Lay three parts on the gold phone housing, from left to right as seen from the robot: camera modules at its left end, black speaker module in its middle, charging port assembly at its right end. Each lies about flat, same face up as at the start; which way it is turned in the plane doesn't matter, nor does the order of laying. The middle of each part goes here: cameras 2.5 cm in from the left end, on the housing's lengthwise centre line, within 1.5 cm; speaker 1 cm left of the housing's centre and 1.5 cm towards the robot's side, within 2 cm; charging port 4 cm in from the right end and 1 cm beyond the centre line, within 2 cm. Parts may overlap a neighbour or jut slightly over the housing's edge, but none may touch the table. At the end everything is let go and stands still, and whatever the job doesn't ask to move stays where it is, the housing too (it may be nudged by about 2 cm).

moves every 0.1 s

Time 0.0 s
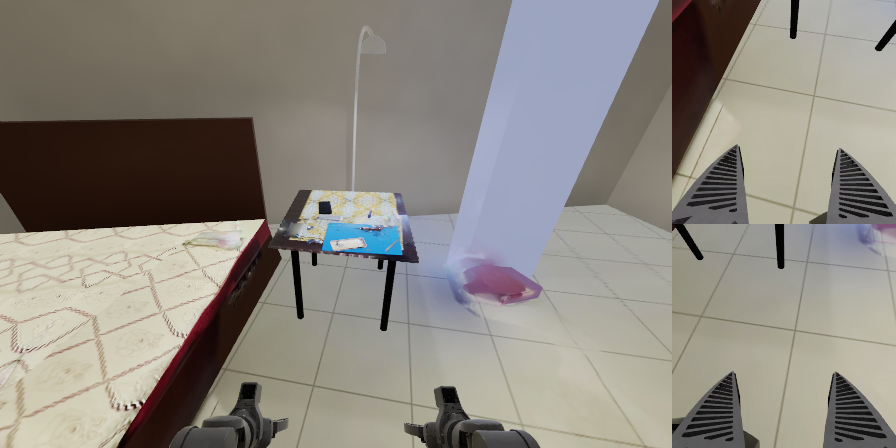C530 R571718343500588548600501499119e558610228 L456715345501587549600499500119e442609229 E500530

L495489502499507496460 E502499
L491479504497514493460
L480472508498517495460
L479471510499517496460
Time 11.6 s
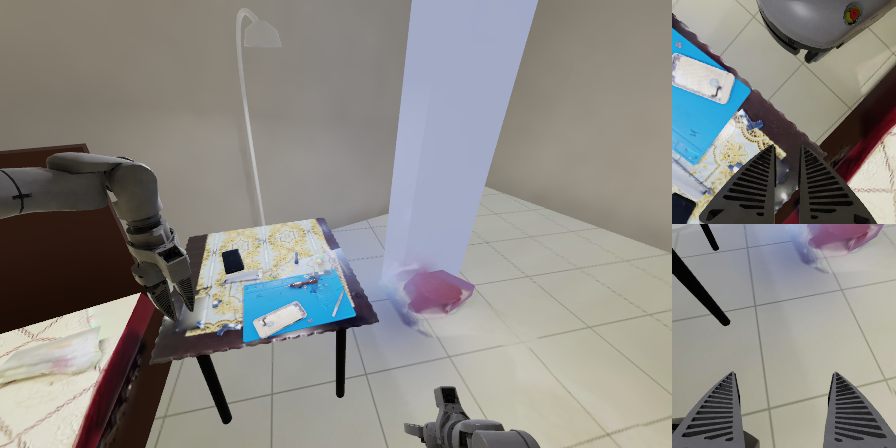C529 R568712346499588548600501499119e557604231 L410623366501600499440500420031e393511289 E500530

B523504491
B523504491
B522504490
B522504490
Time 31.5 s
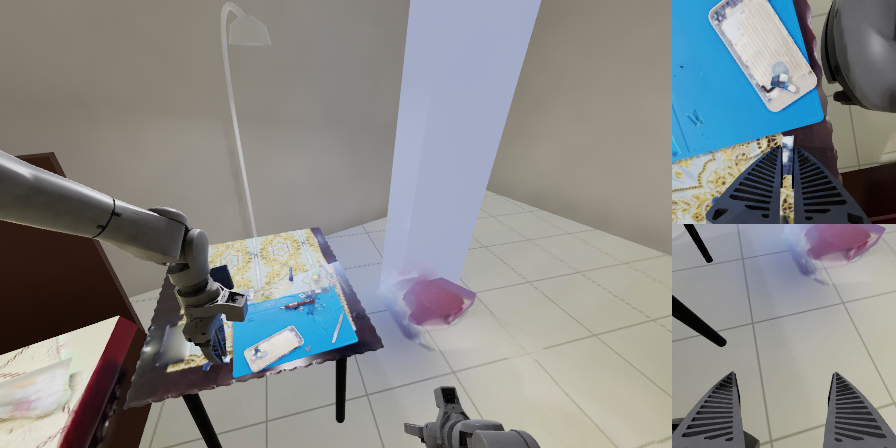C529 R567717346499588548600501500119e556608231 L429658358501600500502500400013e411506307 E500530

L500501500500500500495
L500501500500500500495
L500501500500500500495
L500494500500500500507
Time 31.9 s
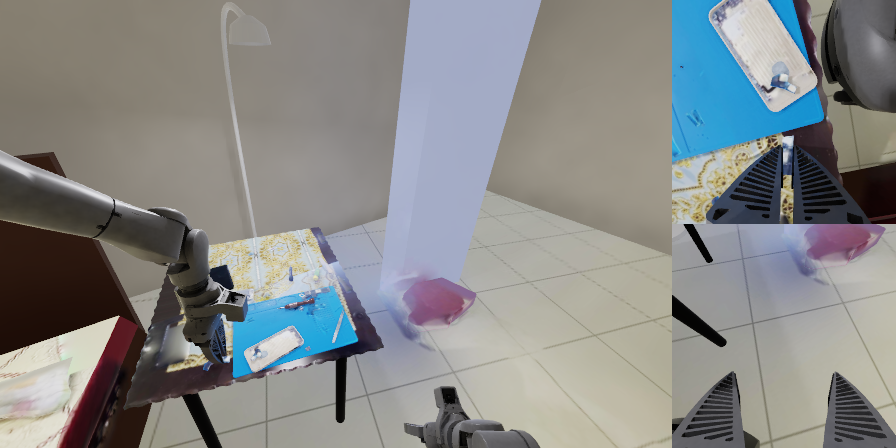C529 R567717346499588548600501500119e556608231 L429658358501600500501500400012e411505306 E500530

L500486500
L500472501
L499462501
L499474503
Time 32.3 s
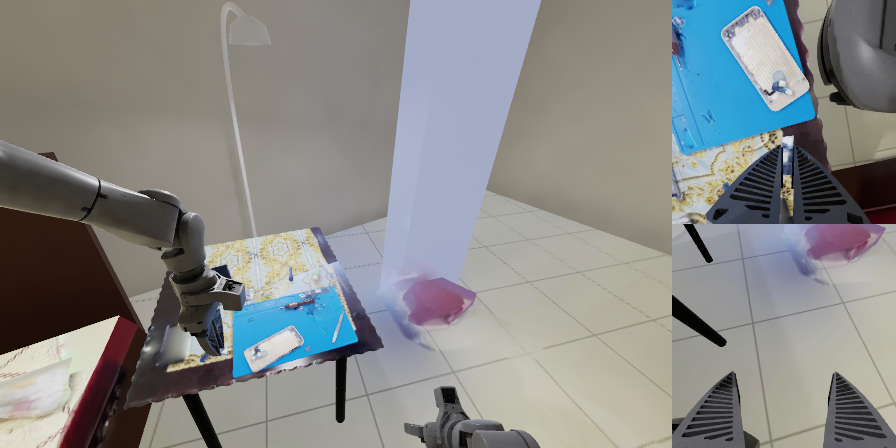C529 R567717346499588548600501500119e556608231 L429649357501600499501499400012e410500303 E500530

L499491503
L498500500
L498500500
L500500500
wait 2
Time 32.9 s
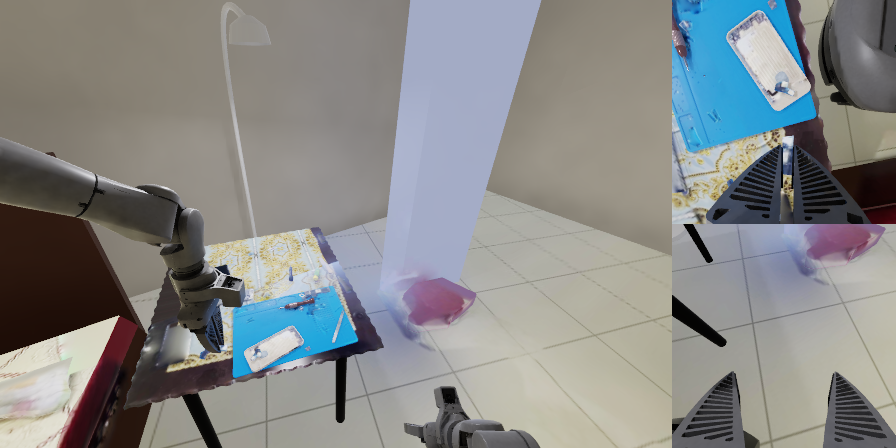C529 R567717346499588548600501500119e556608231 L429647358501600500501500400012e410499303 E500530

hold
hold
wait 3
L504501506500503500500e505501505
L518502521501510501500e522503517
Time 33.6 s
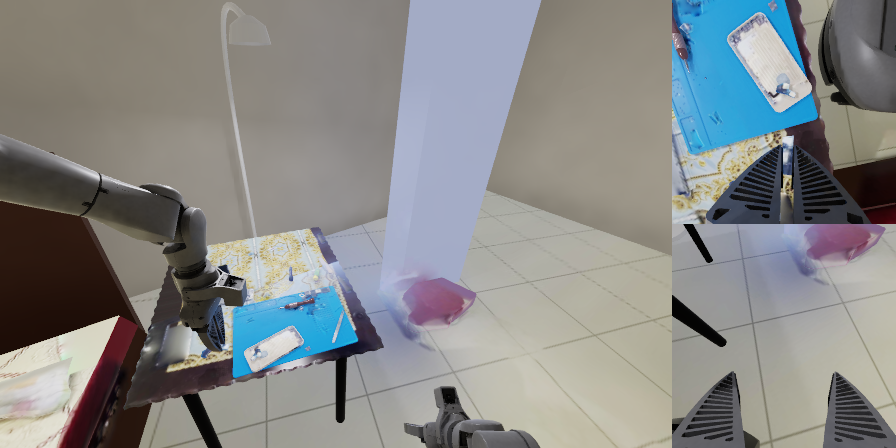C529 R567717346499588548600501500119e556608231 L431647360501600500498500400012e413499305 E500530

L540506537501518502500e544508531
L565512540500524502500e561516537
L583518529499527501500e567523534
L584520514498525500500e561524525
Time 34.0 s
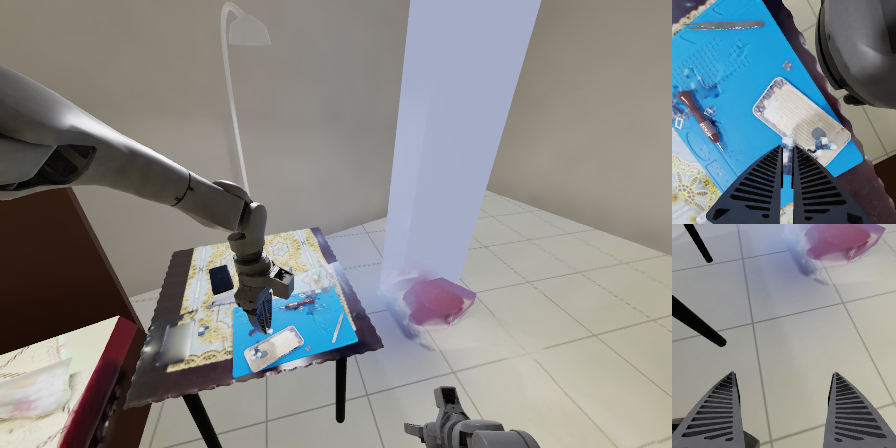C529 R567717346499588548600501500119e556608231 L458651374500600501467501406012e433504316 E500530

L560516504498516500500e541519514
L525509500499507500500e518510506
L504504499
L498501501
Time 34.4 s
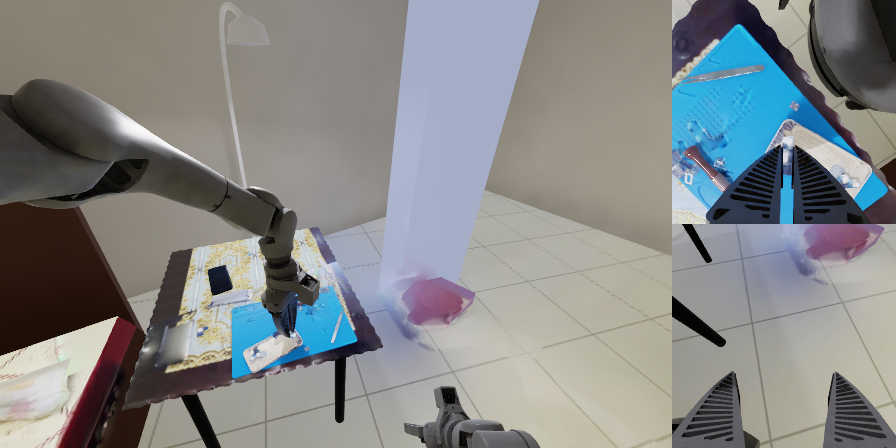C529 R567717346499588548600501500119e556608231 L469654375500600500458500409012e442508319 E500530

L498501501
L499501501
L499500501
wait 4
L499501501
L499502501
L499503500
L499504499
L498504499
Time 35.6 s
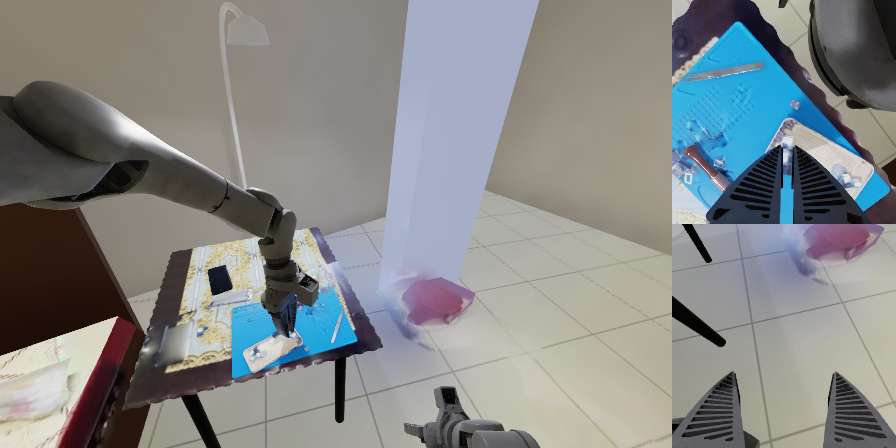C529 R567717346499588548600501500119e556608231 L469654375500600500457500410012e442508320 E500530

L498504499
L499504500
L499504500
L499503499
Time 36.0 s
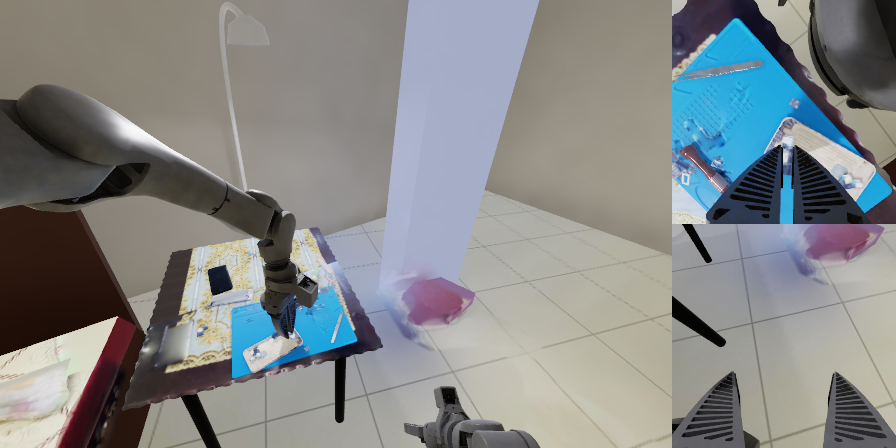C529 R567717346499588548600501500119e556608231 L468655375500600500458500409012e442509320 E500530

L499503499
L499502499
L499502499
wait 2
L500501500500500500514
L500500500500500500512
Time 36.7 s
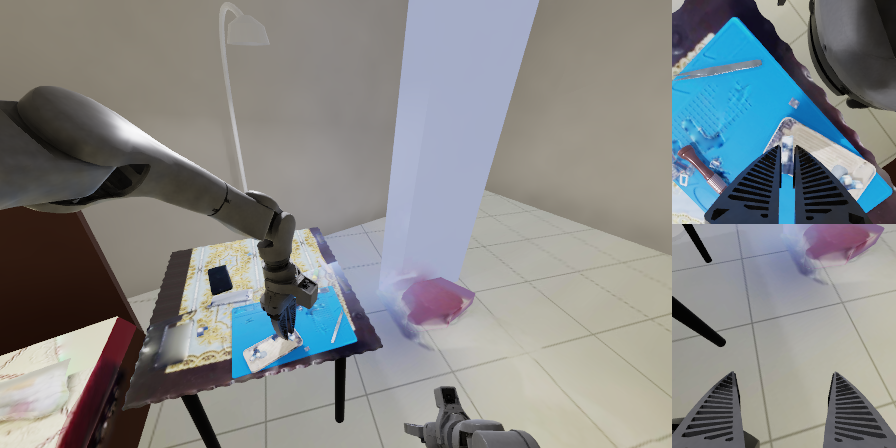C529 R567717346499588548600501500119e556608231 L468656375500600500457500410019e442509320 E500530

L500494500500500500507
L500488500
L500474499499500500517
L500463499499500500517
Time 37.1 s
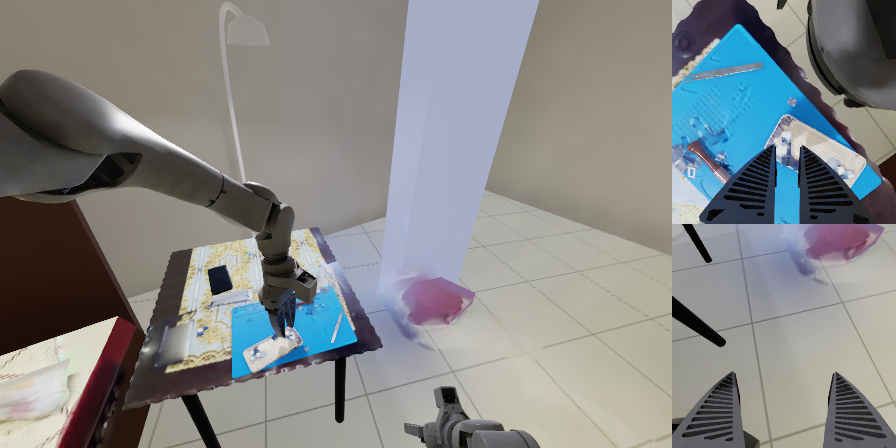C529 R567717346499588548600501500119e556608231 L468651374500600499457499410030e441506319 E500530

L501474501500500500510
L502490501
L502498499
L502499498
L502499498
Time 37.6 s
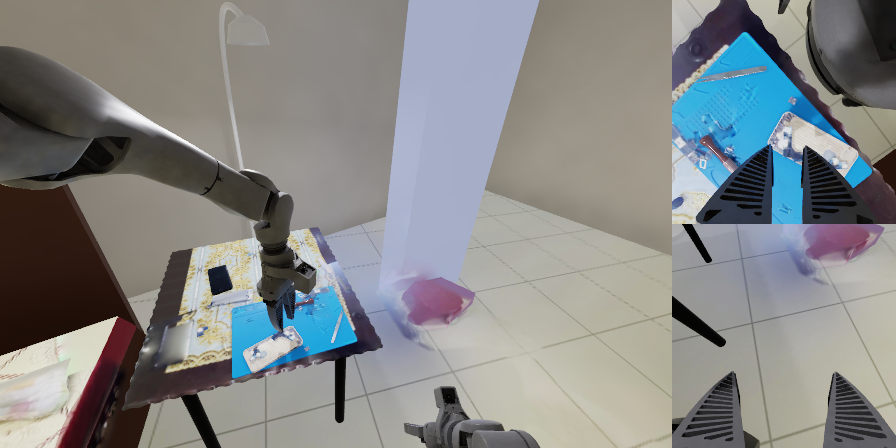C529 R567717346499588548600501500119e556608231 L468645375500600500457500410038e440502317 E500530

L502499499
hold
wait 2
L485503507500492499500e493504500
L443509520500473499500e479513500
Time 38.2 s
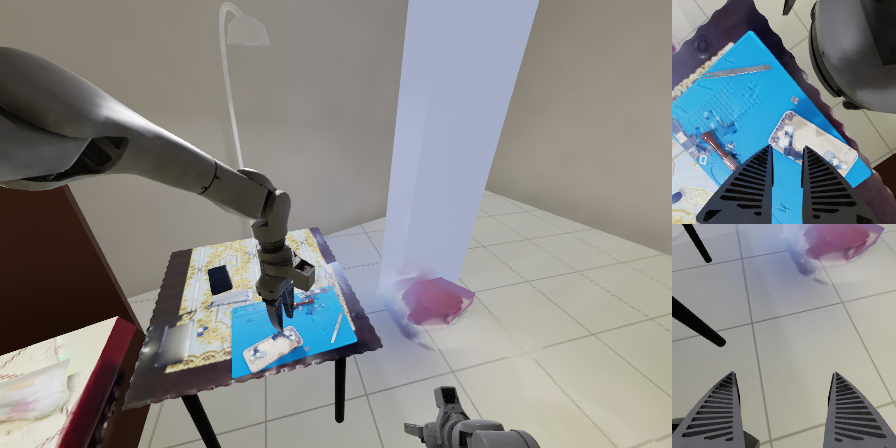C529 R567717346499588548600501500119e556608231 L467645375501600499460500408038e440502317 E500530

L389518527500453500500e463524498
L356523516500444501500e455530494
L358523497500447501500e457529491
L398516489500464502500e470520492
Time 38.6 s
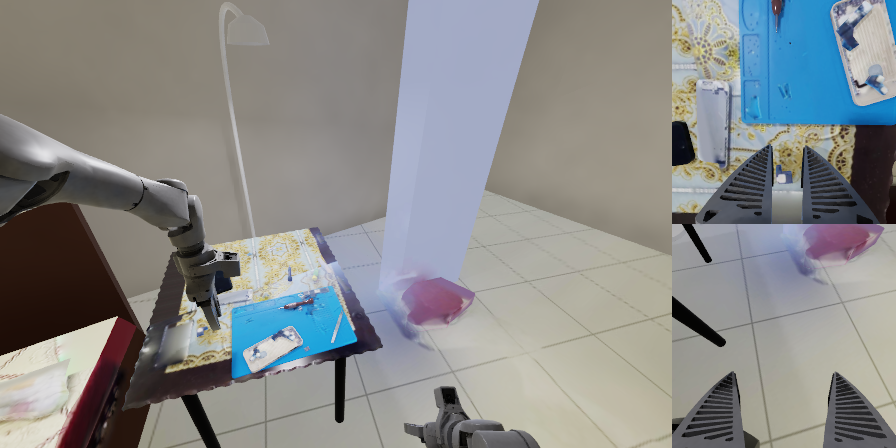C529 R567717346499588548600501500119e556608231 L418652382502600500530500405038e424512315 E500530

L454507493500485501500e487510496
L488503498500497500500
L498502500
L498502499
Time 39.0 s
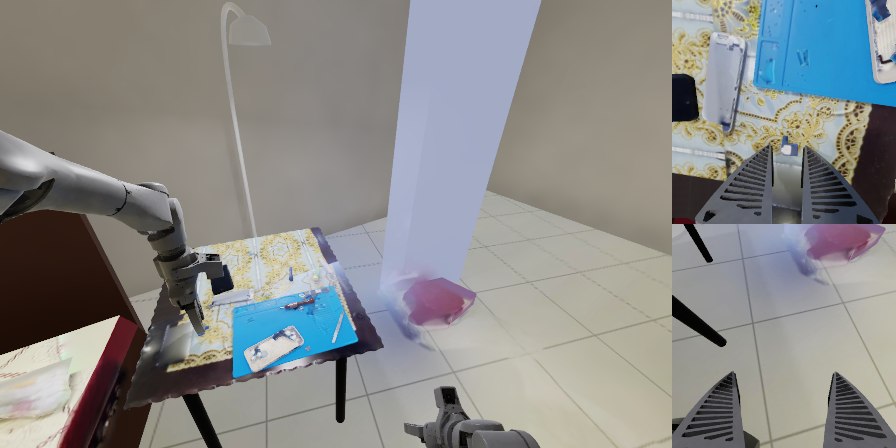C529 R567717346499588548600501500119e556608231 L407653380501600500542500409038e421514314 E500530

L498502499
L498502499
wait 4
L499501500
L500502500
L500503500
L501503500500499500500
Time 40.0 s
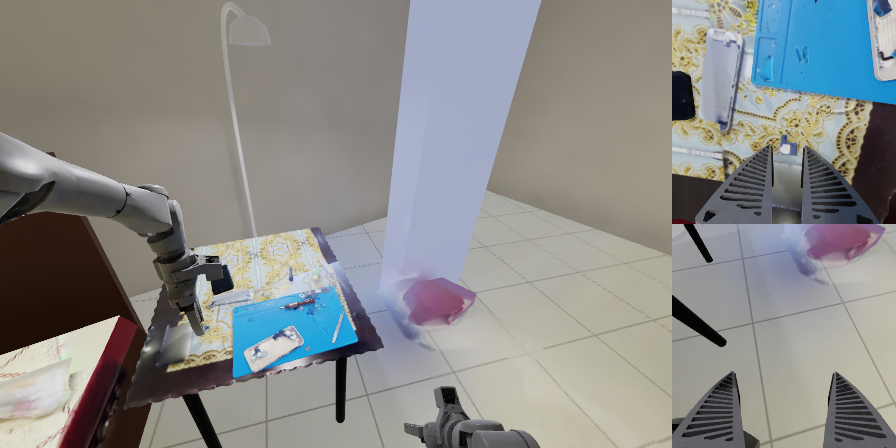C529 R567717346499588548600501500119e556608231 L407654380501600500542500409038e421515315 E500530

L501502500
L502502500
L502502500
L502503500
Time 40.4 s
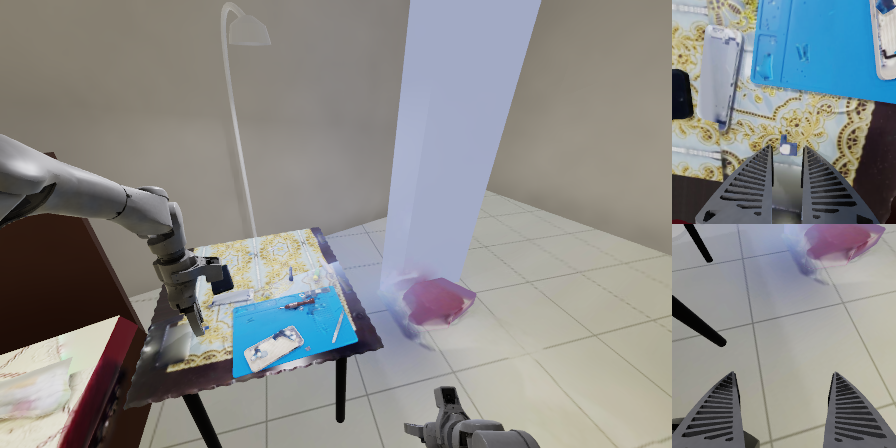C529 R567717346499588548600501500119e556608231 L407655379501600500543500410038e421515315 E500530

L503503501
L503502501
L503502501
L503502501
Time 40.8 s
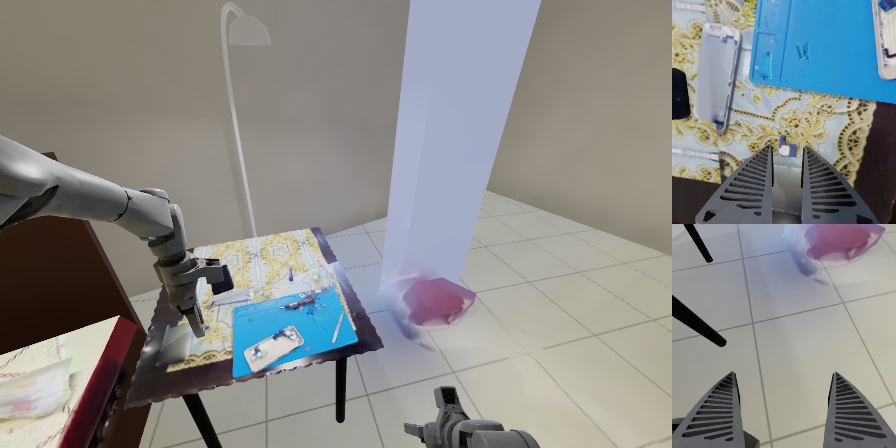C529 R567717346499588548600501500119e556608231 L407656379500600500543500410038e421516315 E500530

L503502501
L503502501
L503502501
L503502501
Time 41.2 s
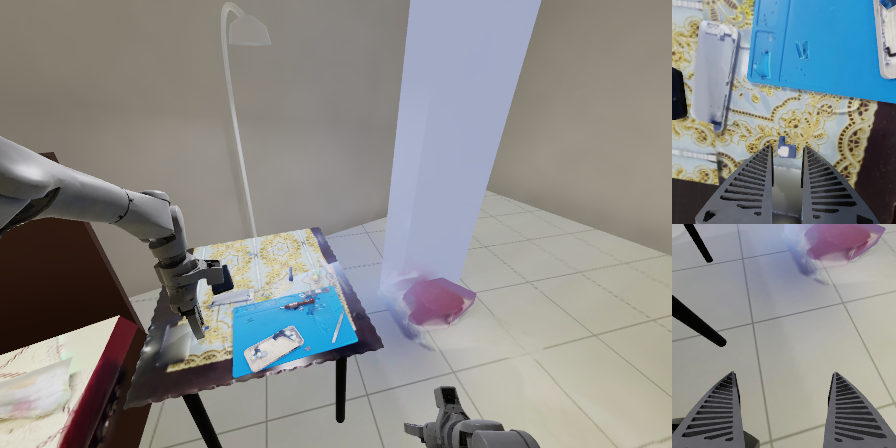C529 R567717346499588548600501500119e556608231 L407657379500600500543500410038e421517315 E500530

L502502502
L503502502
L504502502
L504502502
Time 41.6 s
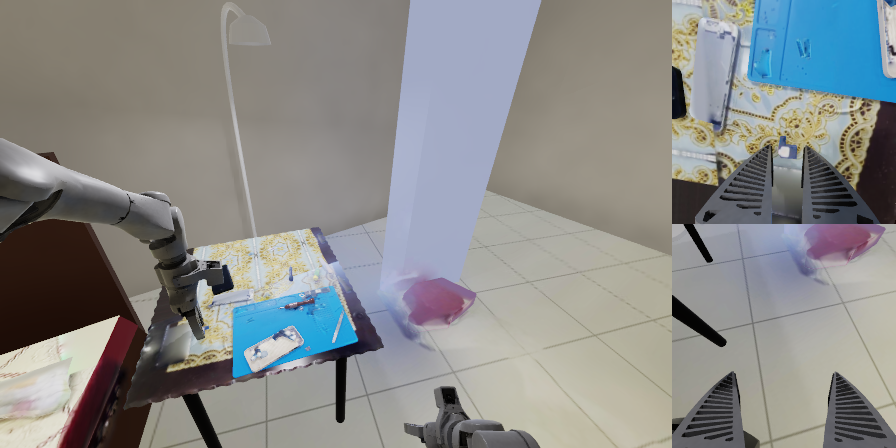C529 R567717346499588548600501500119e556608231 L406658379500600500543500410039e421517315 E500530

L500500500
hold
L501499500
hold
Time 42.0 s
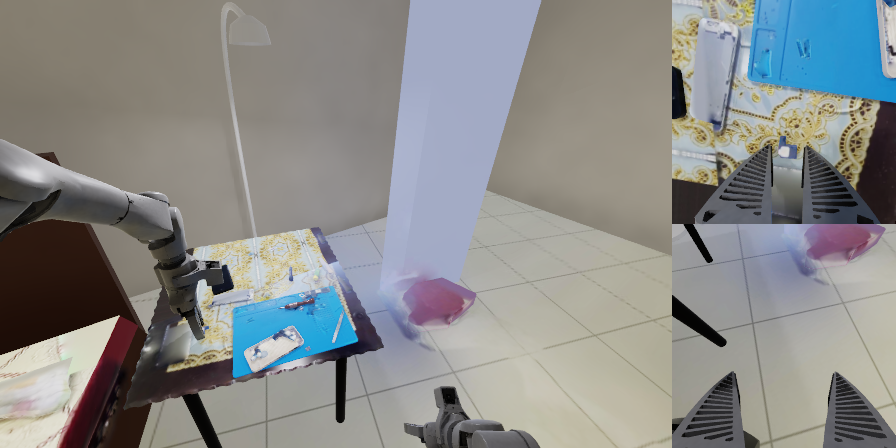C529 R567717347499588548600501500119e556608232 L406658379501600500543500410040e421517315 E500530

hold
hold
L500500500500500501495
L500502500500500501495
L500503500500500500493
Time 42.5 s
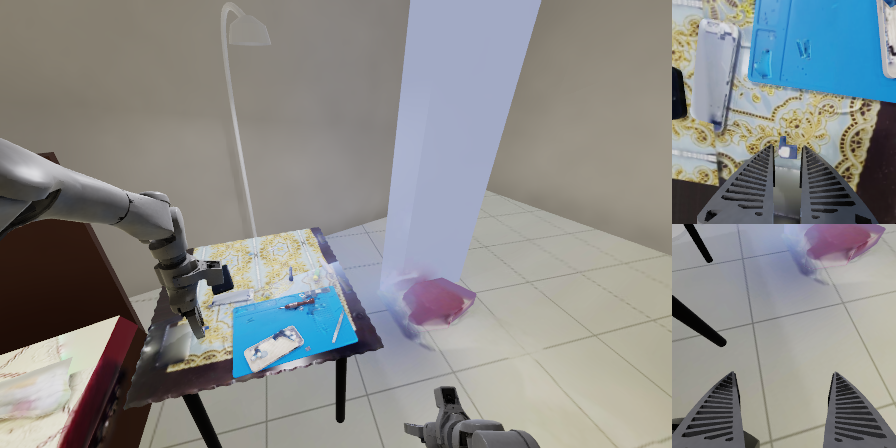C529 R567717347499588548600501500119e556608232 L406658379500600500543500410035e421517315 E500530

L500503500500500500493
L500502501500500500493
L500502501500500500493
L500493501500500500493
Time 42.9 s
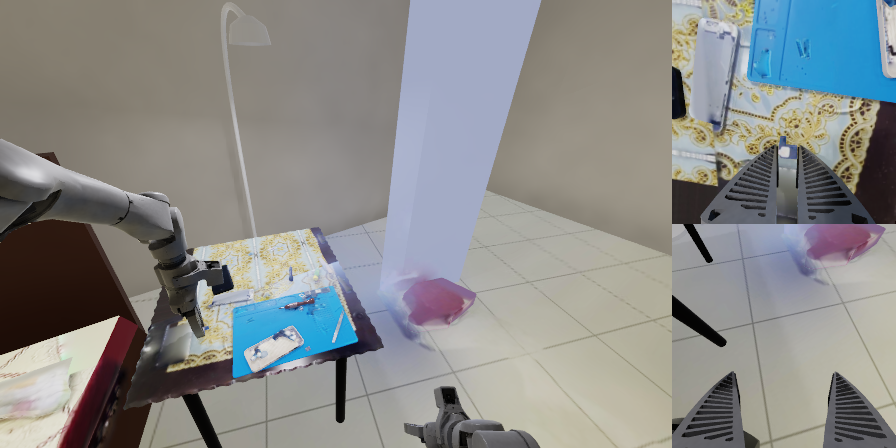C529 R567717347499588548600501500119e556608232 L407658379501600500543500410024e421516315 E500530

L500484500500500500493
L500470500500500500493
L500460501500500500495
L500472502500499500495
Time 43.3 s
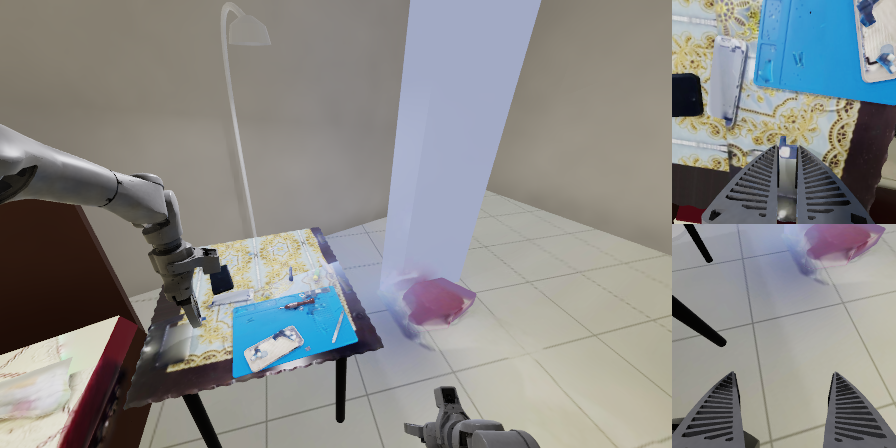C529 R567717346499588548600501500119e556608232 L407647379501600500543500410022e419510313 E500530

L500491502500499501507
L500502499
L501502499
L500500500
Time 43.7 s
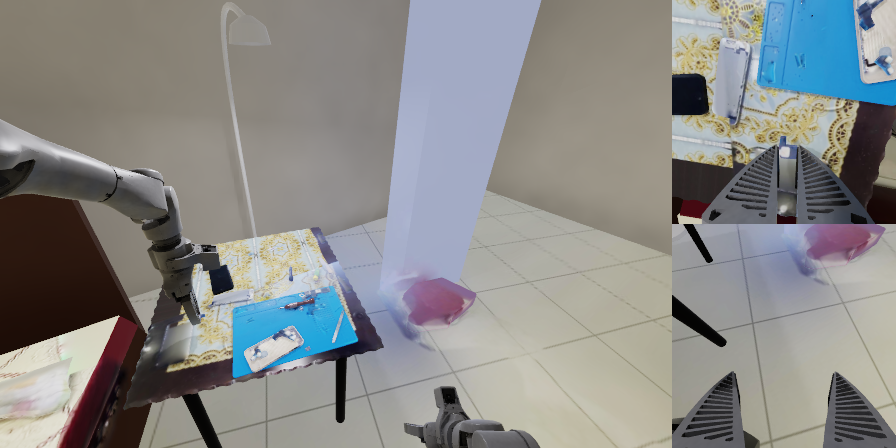C529 R567717346499588548600501500119e556608232 L406646379500600500543500410022e420508313 E500530

L500500500
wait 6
L508502500500503500500e501499501
L528505498500510500500e506496502
L553509495500518500500e512493504
L574510489499526500500e517491505
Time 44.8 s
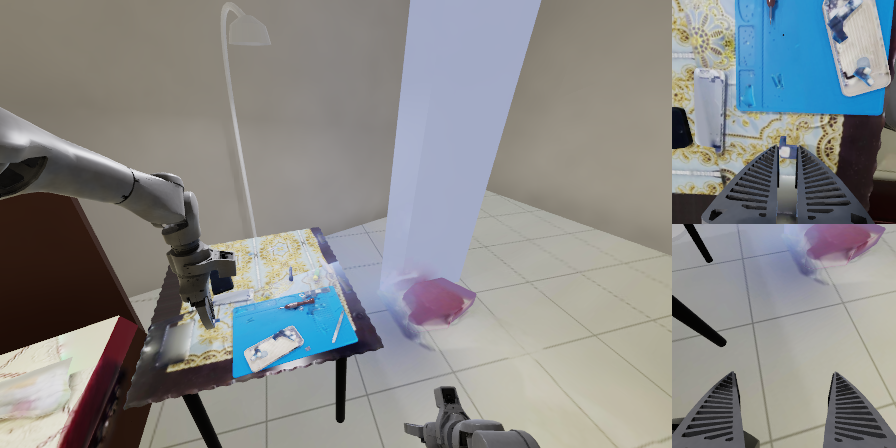C529 R567717346499588548600501500119e556608231 L421649377499600499527499404022e423506313 E500530

L585510482499530500500e520489506
L587510474500531499500e521489505
L579508469500529499500e519489504
L563505471500523498500e516491503
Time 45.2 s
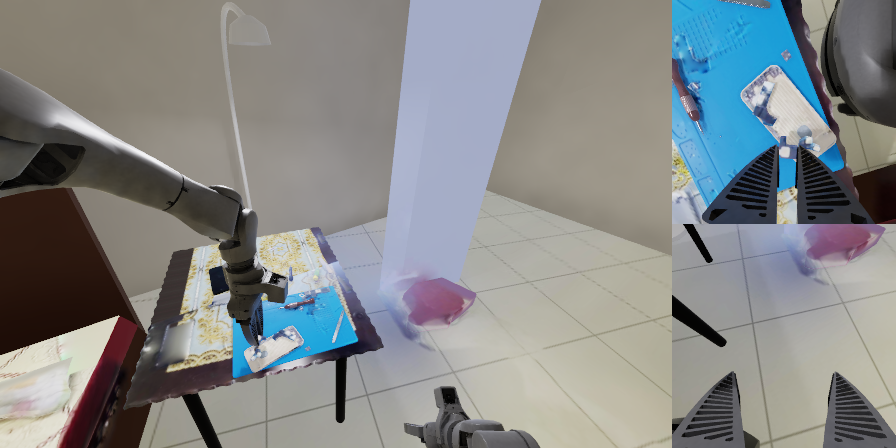C529 R567717346499588548600501500119e556608231 L450652368499600499490499400022e430503315 E500530

L538503480500514499500e510494501
L516501492501507500500e504497501
L505500499
hold
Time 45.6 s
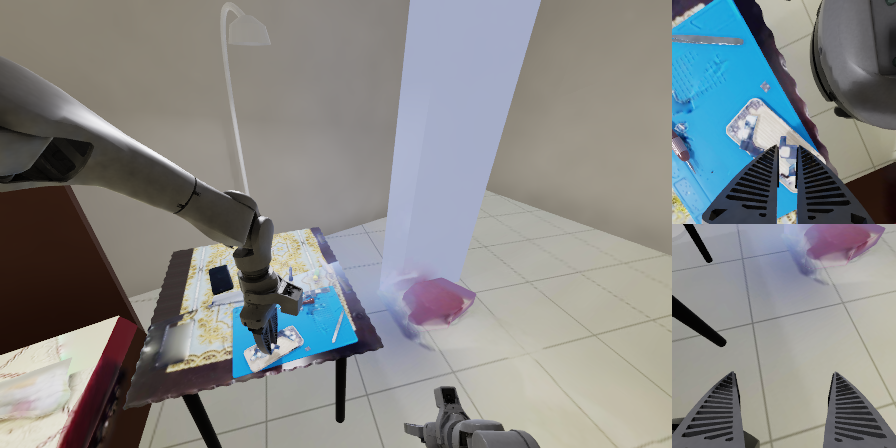C529 R567717346499588548600501500119e556608231 L460653363500600500478500402022e432501315 E500530

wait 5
L500501501
L500503500
L500504500
L500504500
L499503501
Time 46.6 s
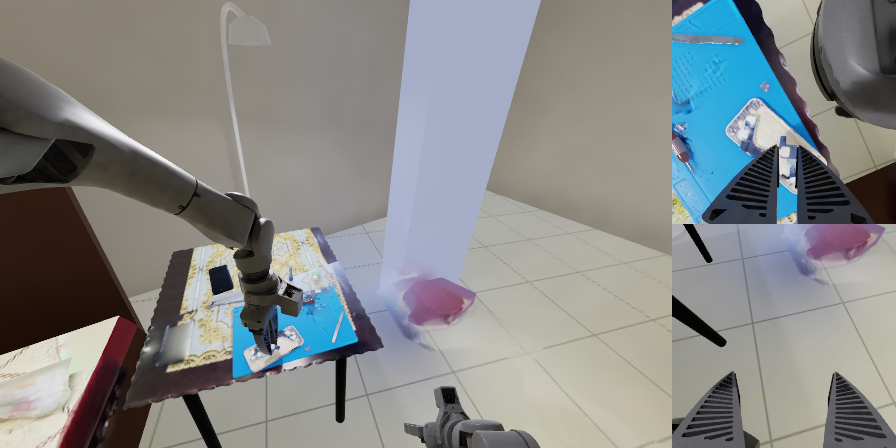C529 R567717346499588548600501500119e556608231 L460654363500600500478500403022e433502316 E500530

L500503501
L500504500
L500504500
L500504500
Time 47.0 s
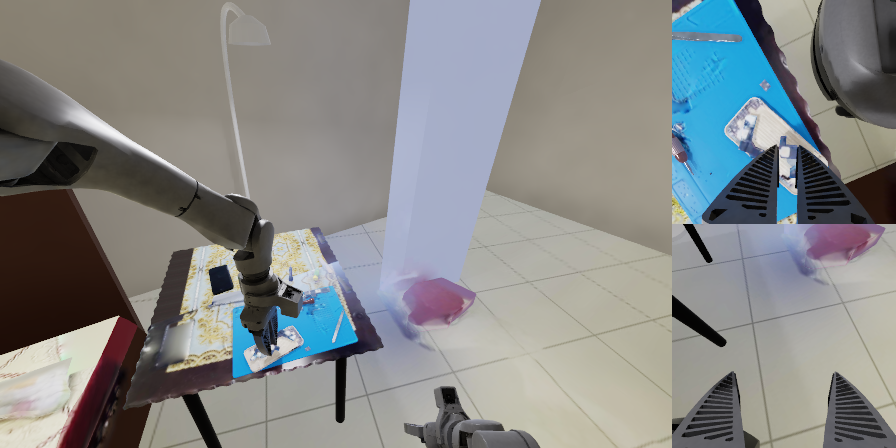C529 R567717346499588548600501500119e556608231 L459655363500600500478500403022e433503316 E500530

L501504500
L501503500
L501503500
L501503501
